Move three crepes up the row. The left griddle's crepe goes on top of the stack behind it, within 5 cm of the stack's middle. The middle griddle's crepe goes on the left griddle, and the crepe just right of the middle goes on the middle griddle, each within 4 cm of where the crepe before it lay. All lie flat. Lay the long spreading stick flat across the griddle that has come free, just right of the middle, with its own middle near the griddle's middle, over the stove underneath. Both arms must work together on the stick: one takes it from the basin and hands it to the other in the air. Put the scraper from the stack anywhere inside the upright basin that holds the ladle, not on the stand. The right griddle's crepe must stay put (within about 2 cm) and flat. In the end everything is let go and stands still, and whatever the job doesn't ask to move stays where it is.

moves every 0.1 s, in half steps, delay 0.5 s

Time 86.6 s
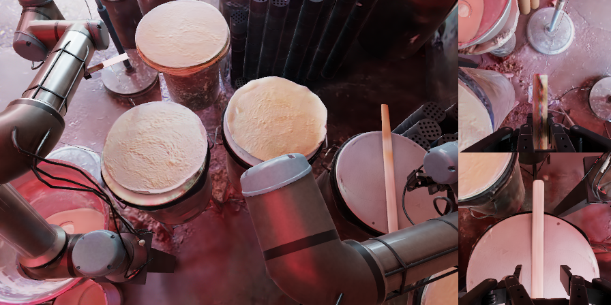C567 R638701304500600496401500514056 L374711412500600500451500587020

L434530469500486500490
L365564424500468500490
L288602362500450500490
L315590375500456500490
L275614316500442500490
L332586353500456500490
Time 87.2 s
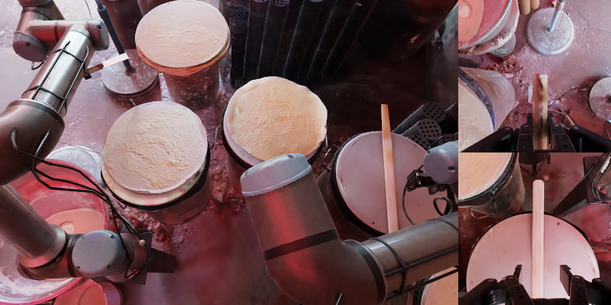C567 R638701304500600496401500514056 L373711411500600500450500587020

L301610286500442500490
L352584330500454500490
L330608255500440500490
L374584307500452500490
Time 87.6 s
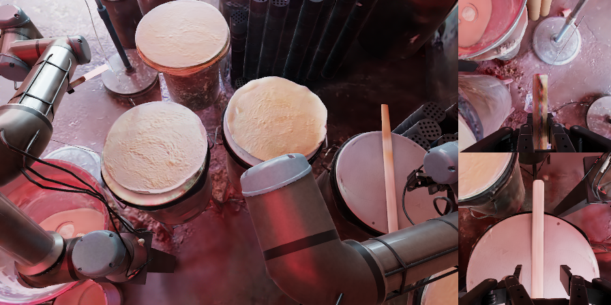C567 R638701304500600496401500514056 L351722397500600500435500576020

L365604235500438500490
L404580293500452500490
L406594233500440500490
L437570295500456500490
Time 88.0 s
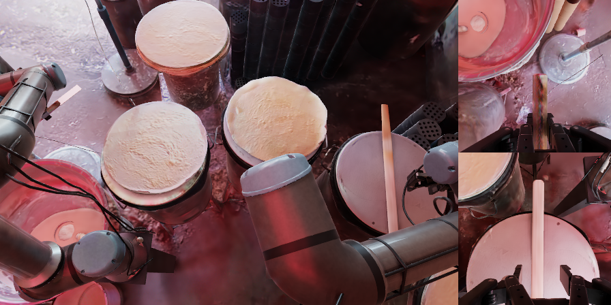C567 R638701304500600496401500514056 L330734375500600500420500561020

L447580250500446500490
L467560311500460500490
L479564286500454500490
L494560293500456500490
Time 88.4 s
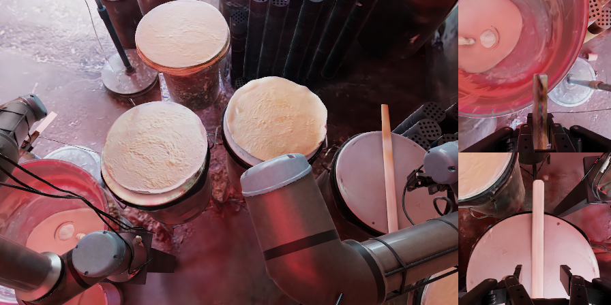C567 R638701304500600496401500514056 L315745347500600500409500541020

L500552320500460500490
L504536369500472500490
L504522420500482500490
L503512457500490500490
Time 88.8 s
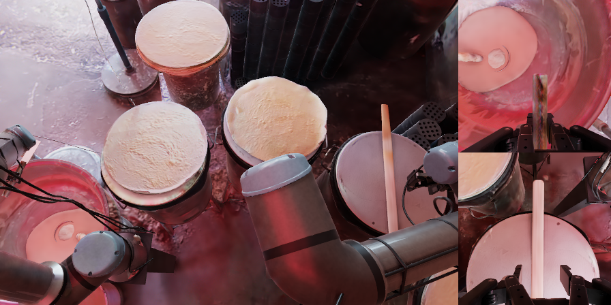C567 R638701304500600496401500514056 L309754320500600500402500522020

L502506480
L501502490
L499502496
hold
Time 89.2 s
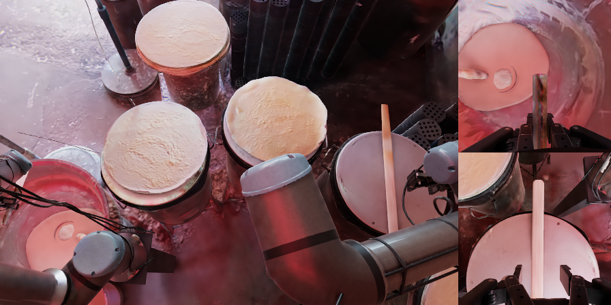C567 R638701304500600496401500514056 L308759302500600500400500508020

hold
hold
hold
hold
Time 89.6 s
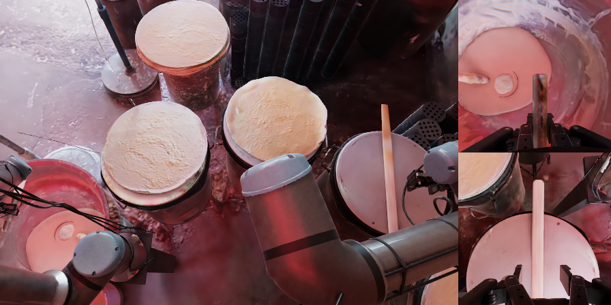C567 R638701304500600496401500514056 L309760298500600500400500505020

L497514497
L487548488
L478600470
L473654447
L478700424
L488726404
L504728394
L518706397
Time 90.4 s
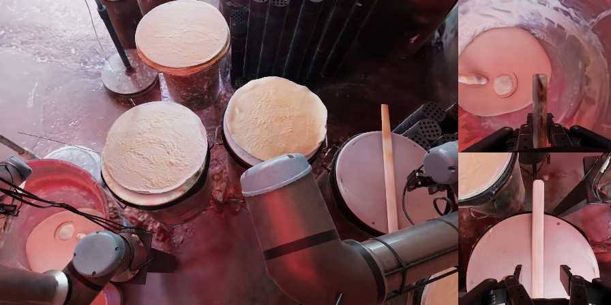C567 R638701304500600496401500514056 L308762297500600500400500505020

L525660414
L521608440
L516562463
L510532480
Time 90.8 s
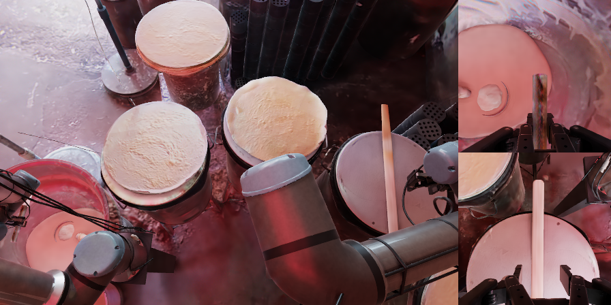C567 R638701304500600496401500514056 L305787288500600500400500505020

L506516489
L504508495
L503504497
hold
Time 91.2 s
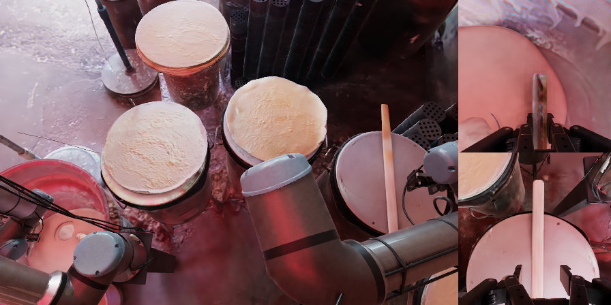C567 R638701304500600496401500514056 L307805279500600500400500505020

hold
hold
L500498500500500500524
L499496502500500500524
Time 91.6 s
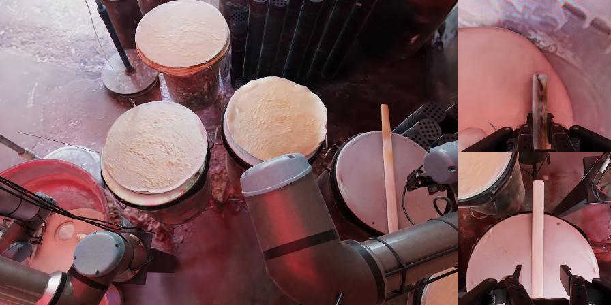C567 R638701304500600496401500514056 L307807277500600500400500505020

L499452502500500500524
L499408502500500500524
L501366511502500501519
L503340518
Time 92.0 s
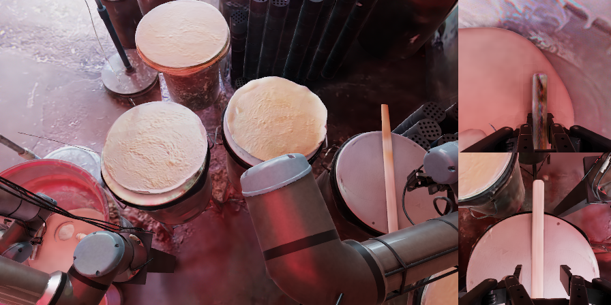C567 R638701304500600496401500514056 L308807277500600500400500505020

L507326530
L511320537
L511362533
L512362535
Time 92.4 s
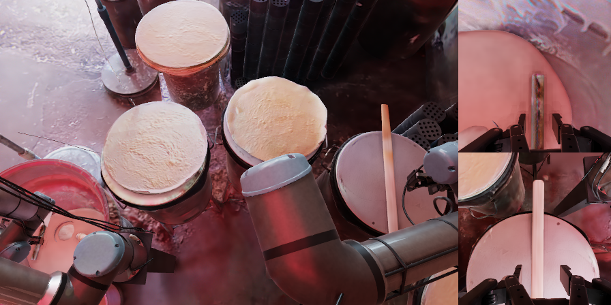C567 R638701304500600496401500514056 L308801277500600500400500505044

L513358538
L511344543
L512330548
L509366538
